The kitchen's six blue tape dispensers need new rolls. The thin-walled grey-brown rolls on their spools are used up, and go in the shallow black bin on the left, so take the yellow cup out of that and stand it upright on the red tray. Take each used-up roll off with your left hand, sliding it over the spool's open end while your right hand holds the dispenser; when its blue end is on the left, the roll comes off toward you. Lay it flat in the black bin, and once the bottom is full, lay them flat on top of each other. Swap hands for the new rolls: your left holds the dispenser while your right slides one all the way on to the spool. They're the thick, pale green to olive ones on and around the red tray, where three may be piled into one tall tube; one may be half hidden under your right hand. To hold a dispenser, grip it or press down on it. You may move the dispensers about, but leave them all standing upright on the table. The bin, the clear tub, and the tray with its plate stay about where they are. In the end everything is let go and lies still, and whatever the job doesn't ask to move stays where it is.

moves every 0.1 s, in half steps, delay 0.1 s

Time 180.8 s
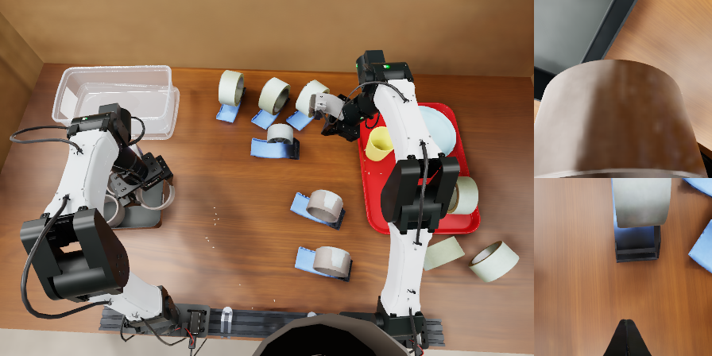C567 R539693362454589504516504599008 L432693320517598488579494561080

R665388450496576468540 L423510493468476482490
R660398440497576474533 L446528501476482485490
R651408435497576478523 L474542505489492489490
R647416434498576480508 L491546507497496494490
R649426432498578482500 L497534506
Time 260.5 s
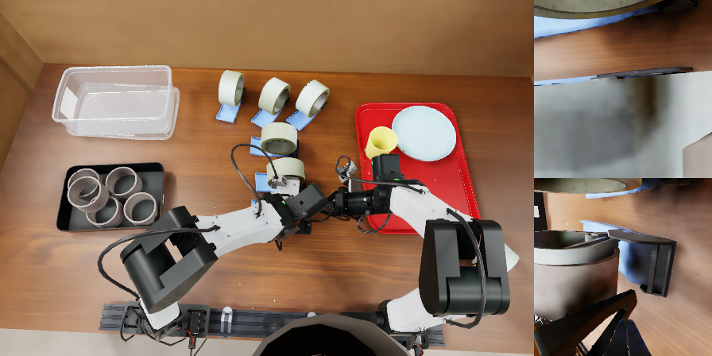C567 R532708315422562509563578503000 L511717313503592539599501490092

L494464515544494499500
L494466513544494499500
L492466513544494497500
L491466511544492497500
L491466511544492499500
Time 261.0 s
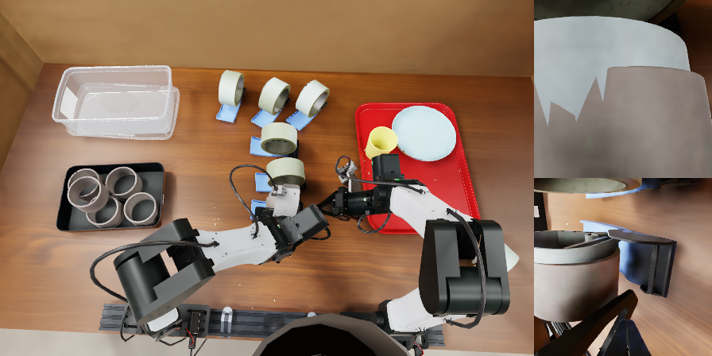C567 R532708315422562509563578503000 L511716314505580560599501490092

R473522507 L491466511544492499500
R445546513 L489466511544494499500
R438562504492500499500 L487468510542494499500
R449576492478502499500 L487472508543494503500
R477576493479506496500 L487476506541494505500
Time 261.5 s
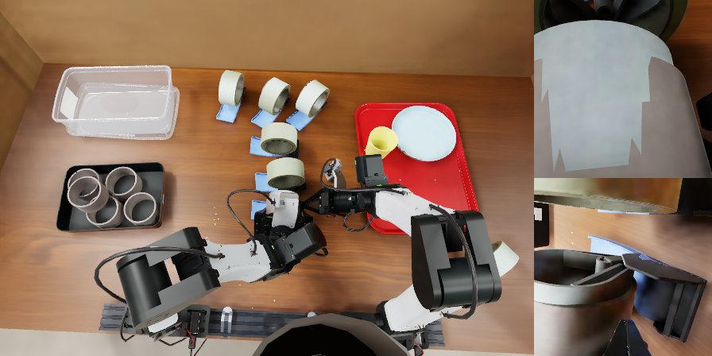C567 R523712319421560512561578512000 L512715315509562578600498491092

R493572489481506496500 L487478508541494507500
R504568481481504494500 L487478508533492506500
R506564479483502494500 L487476510527490507500
R504556481487500495500 L489474511521490504500
R503542490492500497500 L489484505513494506500
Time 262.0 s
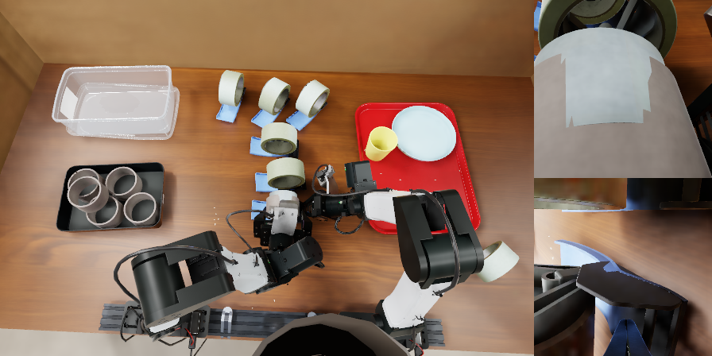C567 R521722319421561510562579506000 L511713316508547588600499491093

R503530492494500497500 L490492501507496507500
R503524492494500497500 L494492501505496505500
R503522494494500497500 L496492500504498503500
R503520494494500497500 L498494500
R503520494494500497500 L500494500
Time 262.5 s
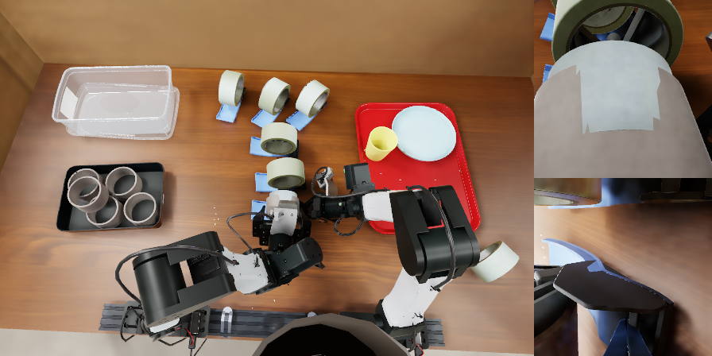C567 R521724318421561510562579506000 L510712316506544590600502493093

R503520494494500497500
R502516496
R504516498
R504516500497502494500
R506514499499502494500
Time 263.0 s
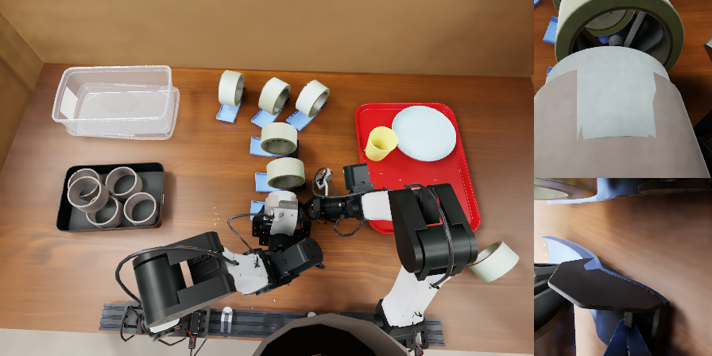C567 R520725317420560508560580505000 L510712316505543590600503493093

R506514499499502494500
R506514499499502492500
R506514499499502492500 L502498500500500498460
R506514499499502492500 L502498500500500498460
R506514499499502492500 L502498500500500498460
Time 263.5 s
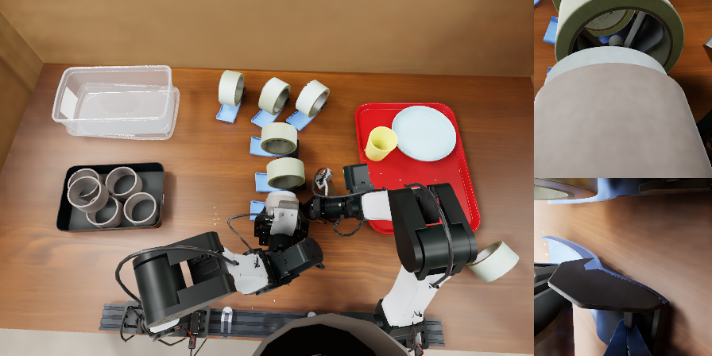C567 R520725317420559508560580505000 L510712316505543590600503493081

R506514499499502492500 L502498500500500498460
R506514499499502492500 L502498500500500498460
R506514499499502492500 L502498500500500498460
R506514499499502492500 L499492478
R506514499499502492500 L499484456
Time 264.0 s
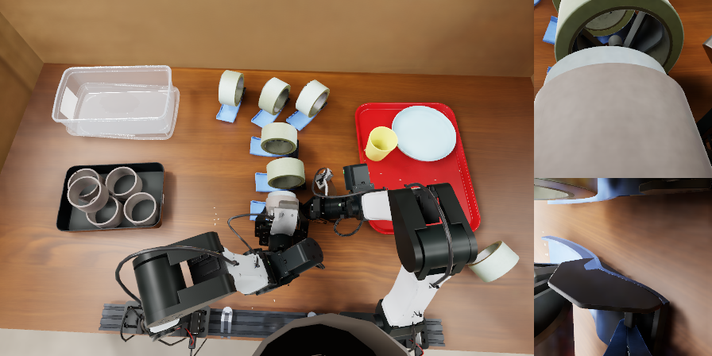C567 R520725317420559508560580505000 L510712316505543590600503493080

R506514499499502492500 L498482436
R506514499499502492500 L496484430503496492490
R506514499499502492500 L493478440501496488490
R508514499499502492500 L494464454498494484490
R508514499499502492500 L487446477484498482490
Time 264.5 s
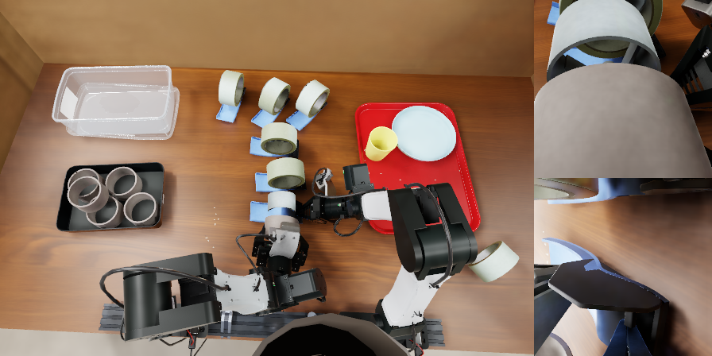C567 R520725317420559508560580505000 L508711302506546588599510489080

R508514499499502492500 L484438488468504482490
R500488504500500496500 L470436488446518488490
R495464507500498500500 L453444481431528498490
R499444510 L427456495432534518490
R502424516508500501500 L412464507438538534490
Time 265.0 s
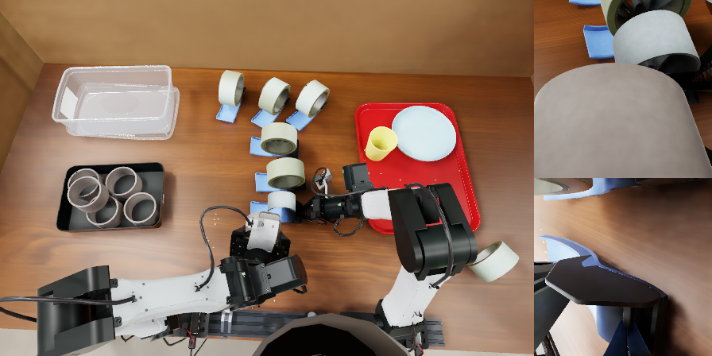C567 R521725316421561505561579501000 L496698299508568573598507484080

R517398522516500502500 L394476525442536549490
R531376526523500503500 L386478540446536555490
R548372530529504492500 L383476549446538551490
R561374535536508480500 L377478551444540549490
R588378526539516457500 L375478551441542541490
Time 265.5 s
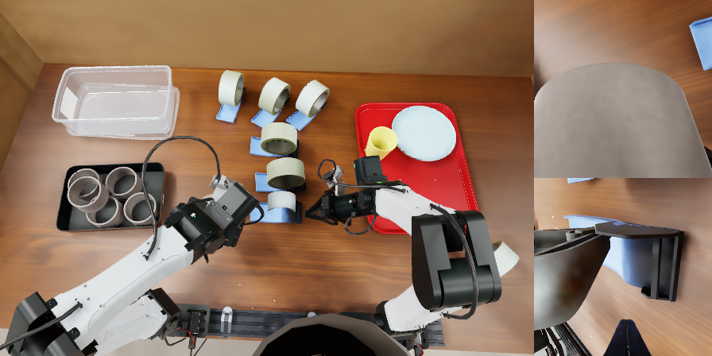C567 R527711313426567504567574497000 L466692306483590540590530469080

R615380518539524439500 L371476552440542534490
R646404506523532441500 L368474554437544526490
R663430500508538451500 L366474555436546518490
R672452489495540460540 L364478555437548510490
R667454480494538466540 L361480553438548504490
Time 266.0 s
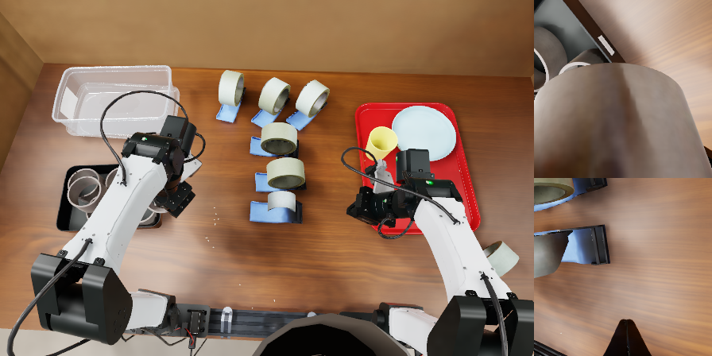C567 R552696309455588517586547482008 L436686316466594503576529443080

R663448480494534468540 L367486548443548499490
R660446476494534470533 L372494544447546496490
R662450474492532471524 L401510532459538495490
R661456466489532473508 L425526525469532494490
R661458462487528475500 L459544511481522494490
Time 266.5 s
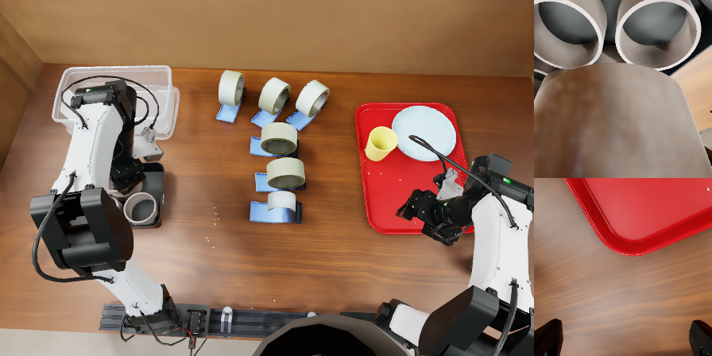C567 R585690301477597513583526450071 L411685325465591479562506422080

R660458460487528475500 L481554506489514495490
R662458456489526475500 L492550499494506497490
R659458452491526477500 L497546488490502497490
R651460451491524479500 L497534490492500497490
R645464452493520479500 L497526490492500497490
